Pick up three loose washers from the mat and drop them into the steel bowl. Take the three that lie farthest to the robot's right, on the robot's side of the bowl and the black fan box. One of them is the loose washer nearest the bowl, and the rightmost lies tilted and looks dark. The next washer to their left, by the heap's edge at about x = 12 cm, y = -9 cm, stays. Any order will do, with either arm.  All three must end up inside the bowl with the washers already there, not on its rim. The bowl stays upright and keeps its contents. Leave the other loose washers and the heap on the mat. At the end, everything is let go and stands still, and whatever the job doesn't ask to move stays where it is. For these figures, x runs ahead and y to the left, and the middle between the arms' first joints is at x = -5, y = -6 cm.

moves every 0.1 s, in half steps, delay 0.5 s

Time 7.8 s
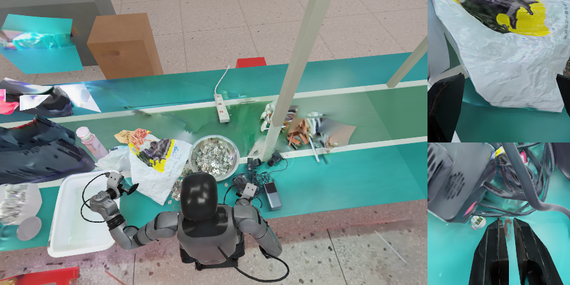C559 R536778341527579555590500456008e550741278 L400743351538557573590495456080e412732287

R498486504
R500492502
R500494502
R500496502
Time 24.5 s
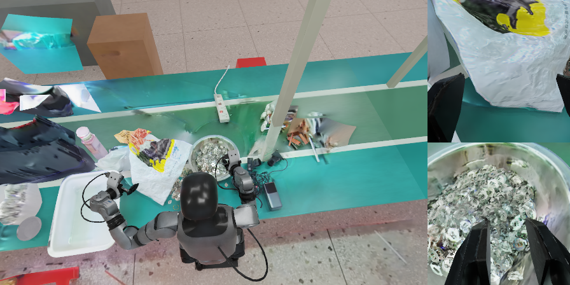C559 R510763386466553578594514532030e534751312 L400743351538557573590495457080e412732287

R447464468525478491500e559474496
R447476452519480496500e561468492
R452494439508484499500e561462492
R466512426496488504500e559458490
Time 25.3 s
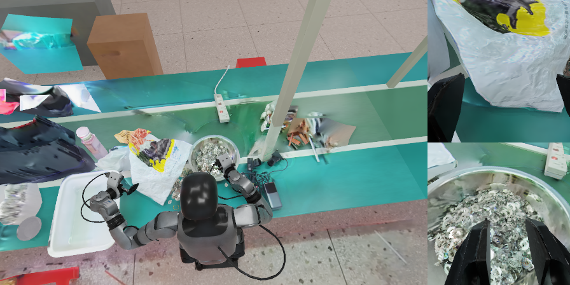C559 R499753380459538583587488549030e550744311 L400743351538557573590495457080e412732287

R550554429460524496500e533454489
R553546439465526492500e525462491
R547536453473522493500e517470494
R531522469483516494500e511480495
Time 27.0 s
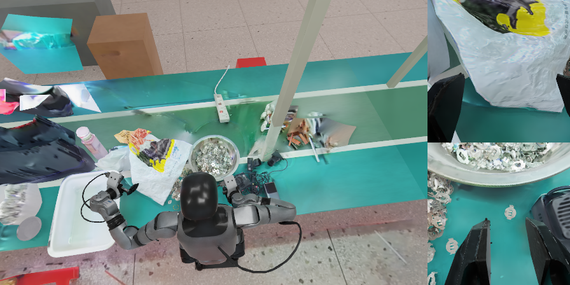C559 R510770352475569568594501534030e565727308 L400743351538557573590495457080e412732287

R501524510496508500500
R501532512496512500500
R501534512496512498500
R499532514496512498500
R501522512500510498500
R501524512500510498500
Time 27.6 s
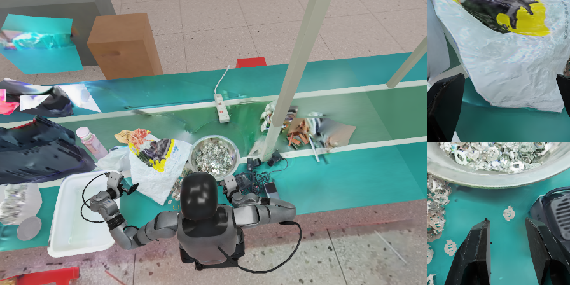C559 R510771353476569568595501532030e564729308 L400743351538557573590495457080e412732287

R499526512500510498500
R499532514498512498500
R500530516498512498500
R498530516498514500500
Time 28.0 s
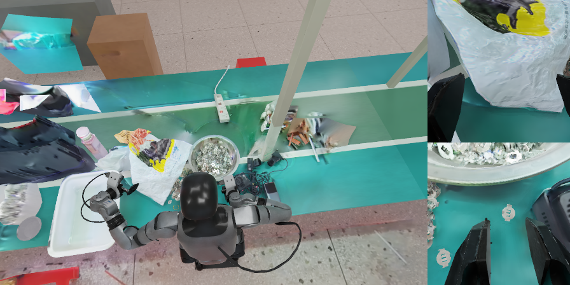C559 R510777354482572567597501525030e561733309 L400743351538557573590495457080e412732287

R499522512498510500500
R499516510
R499512510
R495512510
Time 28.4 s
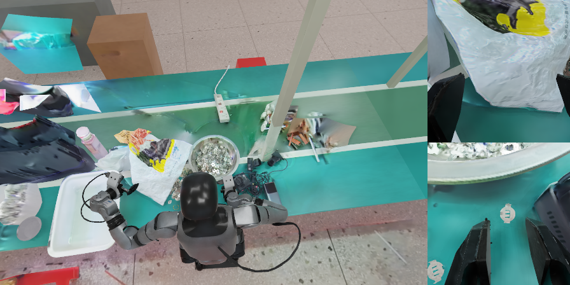C559 R510782356487573567598500518030e558737309 L400743351538557573590495457080e412732287

R493510509
R493508507
R493508507
R496506504502498500479
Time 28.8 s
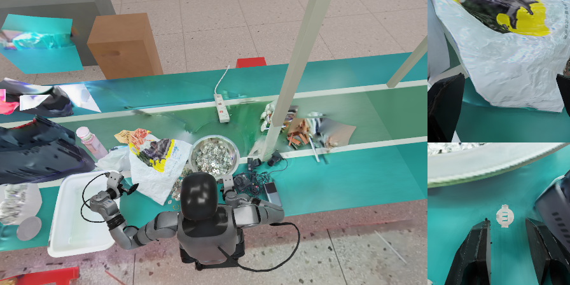C559 R510786357491574567599500513030e556740309 L400743351538557573590495457080e412732287

R496506500500498500479
R494506495498498500488
R494506495498498500494
R494506495498498500494
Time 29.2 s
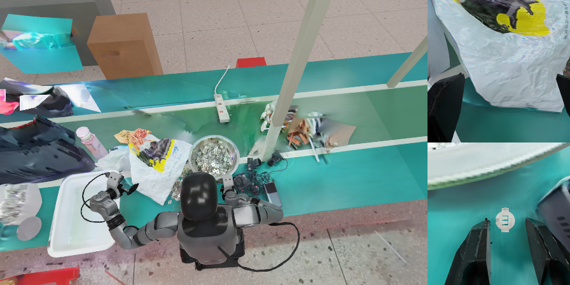C559 R510787359491573567599500513030e555740310 L400743351538557573590495457080e412732287

R494506495498496500494
R497494490500494500490
R497482486502492500490
R498472484502490500504
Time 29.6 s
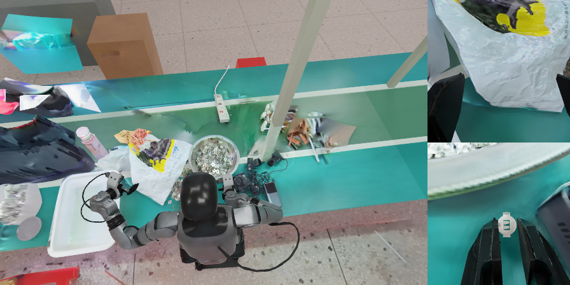C559 R510787360491573568599500512015e555740310 L400743351538557573590495457080e412732287

R499462490506492503500
R499460492506492503490
R499458492508494503490
R499460494508494505504
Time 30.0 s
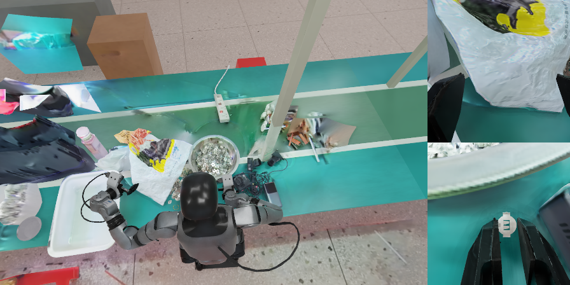C559 R510787358490573567599500516015e556740310 L400743351538557573590495457080e412732287

R499460494508494505500
R499460494506494503490
R499458494506492505490
R499458492506492503504
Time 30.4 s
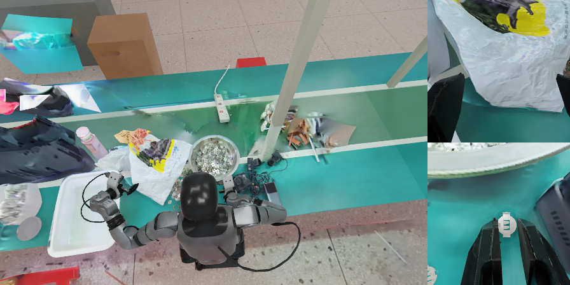C559 R510782356486572568598499521015e559736309 L400743351538557573590495457080e412732287

R499458494508492503500
R497458492508494505490
R501462492508494505490
R498472498506496505504
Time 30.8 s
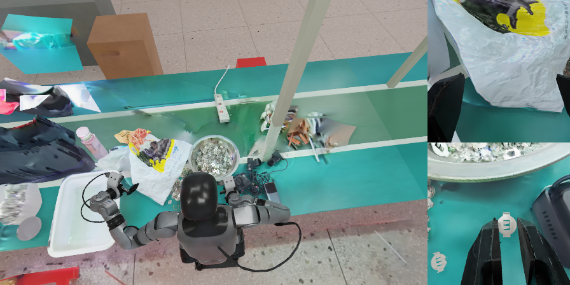C559 R510776354482570569597500526015e562733308 L400743351538557573590495457080e412732287

R498480504
R497488506504502502490
R499490506
R499490506504502502504
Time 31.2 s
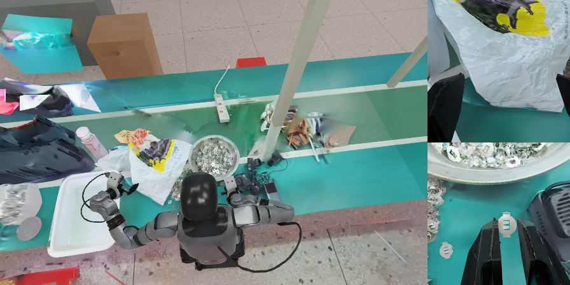C559 R511771351478569569595500530015e564729308 L400743351538557573590495457080e412732287

R498490504
R500492504502500502490
R502496502
R502498502502500500504
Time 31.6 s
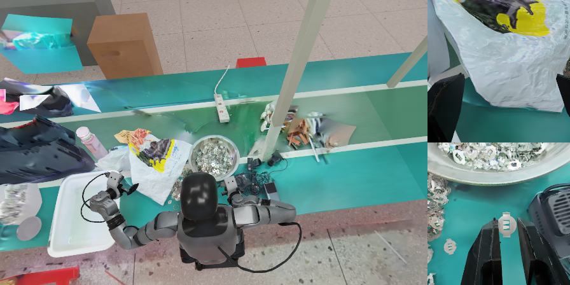C559 R510770351477568570595500531015e565728307 L400743351538557573590495457080e412732287

hold
R500498500500500500490
hold
R500500498500500500504
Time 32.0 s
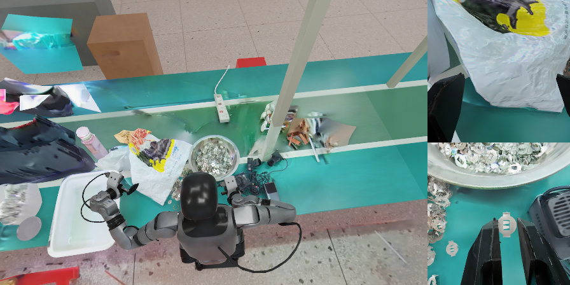C559 R511769352477567570595500531015e565728307 L400743351538557573590495457080e412732287

R500500500
R500500500500500498490
R494498503502498500490e498504502
R476490514510490503504e492514503
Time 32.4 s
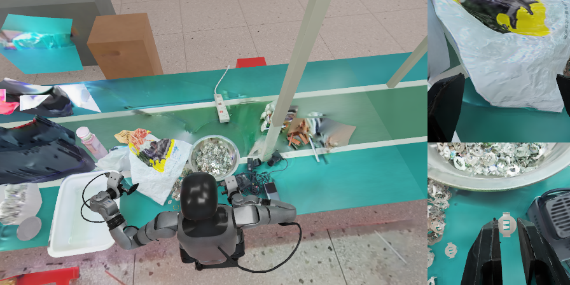C559 R510768352476567571595501531015e565727307 L400743351538557573590495457080e412732287

R457478528519480508500e486526503
R445466547531474507490e477538504
R440458556536470506490e469546505
R443458562538472500504e459552506
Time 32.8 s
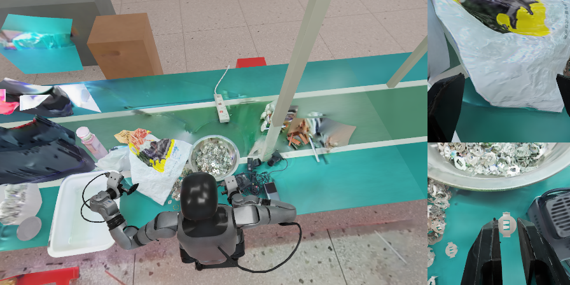C559 R510768352477567571595500531015e565728307 L400743351538557573590495457080e412732287

R458462570537476494500e451554505
R476472574529484489490e445554506
R498486574520494486490e441550506
R517502570505504486504e437546505
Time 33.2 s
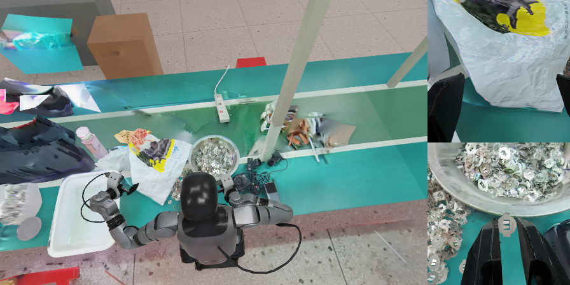C559 R500763358462554575589501545015e561734308 L400743351538557573590495457080e412732287

R532520562493510487500e435540503
R539532548481514492490e437532503
R543542533474516497490e443526502
R536542518472516501504e450518501
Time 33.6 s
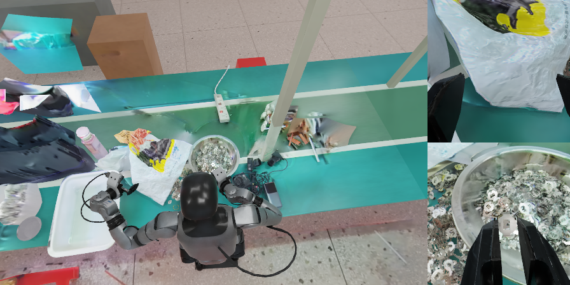C559 R492757369452541577583491556015e552743308 L400743351538557573590495457080e412732287

R527538507476514503500e462512500
R516526502482508502490e474508501
R504512500492502501490e488502503
R498504500496500502504
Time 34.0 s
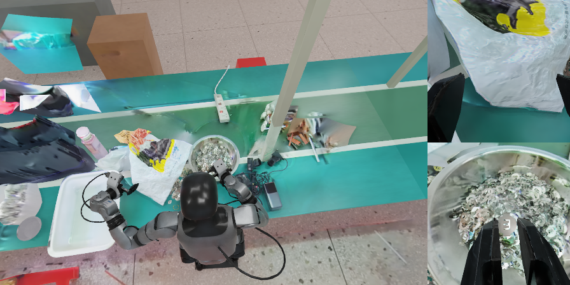C559 R497762377458549576586493551015e541750309 L400743351538557573590495457080e412732287

R492500499
R492498499500498502490
R490498499
R490498499500498500504
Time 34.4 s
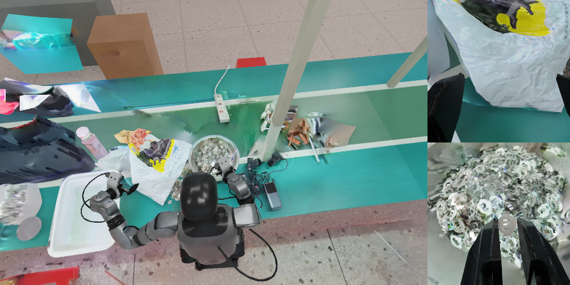C559 R501767378463557573589500546015e536752308 L400743351538557573590495457080e412732287

R492500499
R496500500500500500490
hold
R500500500500500500504
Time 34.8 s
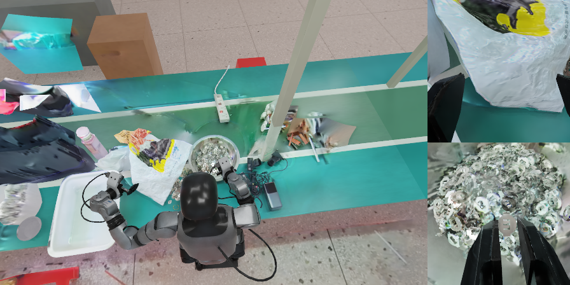C559 R502767378463557573589500545015e535752309 L400743351538557573590495457080e412732287

hold
R500500500500500500516
R500498500500500500516
R500496500500500500525
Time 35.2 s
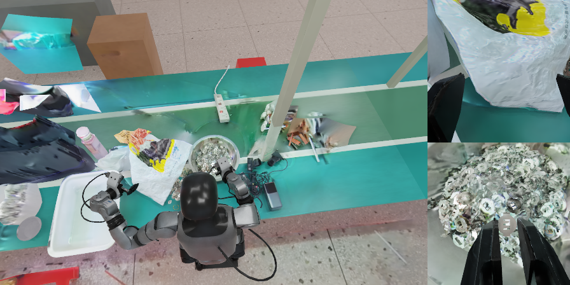C559 R500767378462557572589501546015e535752309 L400743351538557573590495457080e412732287

R500494500500500500516
R503484494500500500524
R507474491502500500517
R507468487502500502509
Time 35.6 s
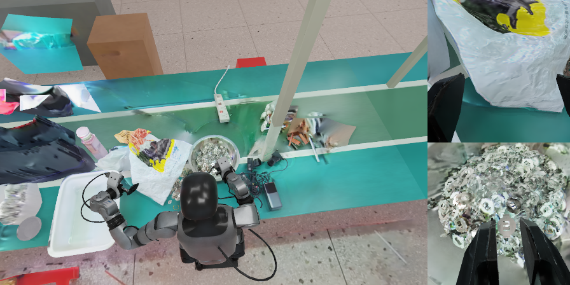C559 R500767378462557572589501546029e535752309 L400743351538557573590495457080e412732287

R508466485
R508468485
R508468483
R510470483
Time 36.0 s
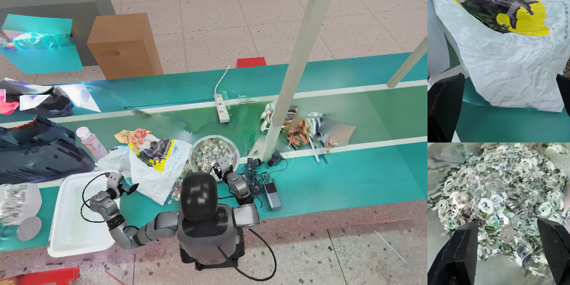C559 R501765377462558572589500546059e535752309 L400743351538557573590495457080e412732287

R507478487
R505490492e515494512
R502498496e513494507
hold
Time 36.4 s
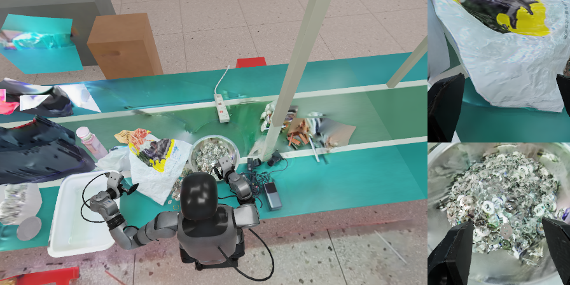C559 R502759375462557573589501546060e534752311 L400743351538557573590495457080e412732287

hold
hold
hold
hold
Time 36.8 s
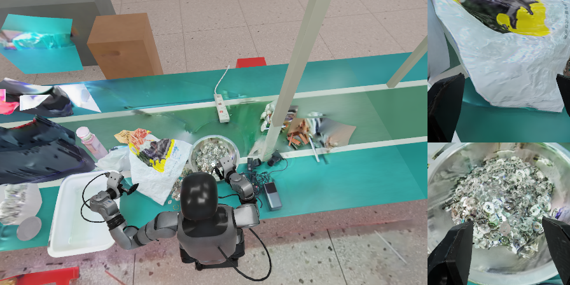C559 R503756373462557573589501546060e535751312 L400743351538557573590495457080e412732287

hold
hold
hold
hold
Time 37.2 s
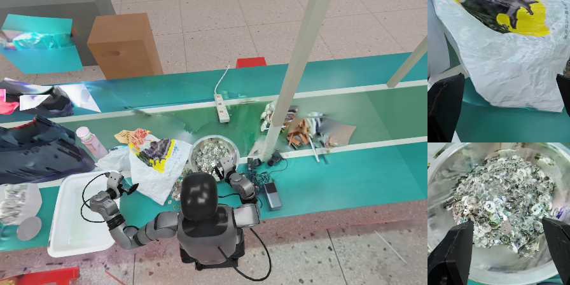C559 R503756373462557573589501546060e535751312 L400743351538557573590495457080e412732287

hold
hold
hold
hold
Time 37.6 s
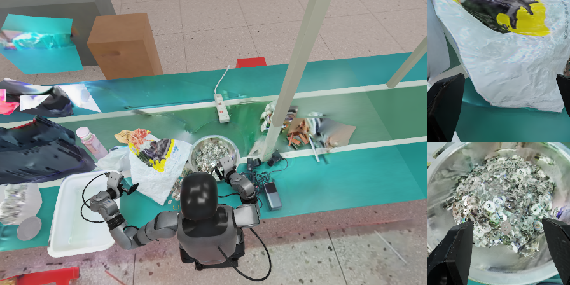C559 R503757373461557573589501546060e535751312 L400743351538557573590495457080e412732287

hold
hold
hold
hold
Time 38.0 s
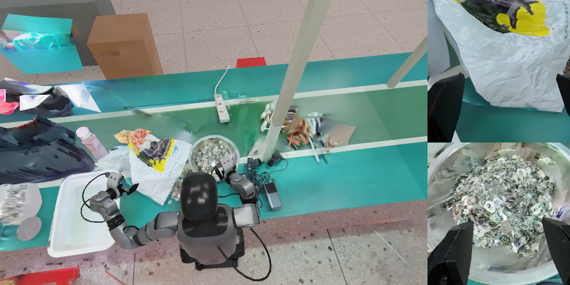C559 R503757373462557573589501546060e536751312 L400743351538557573590495457080e412732287

done
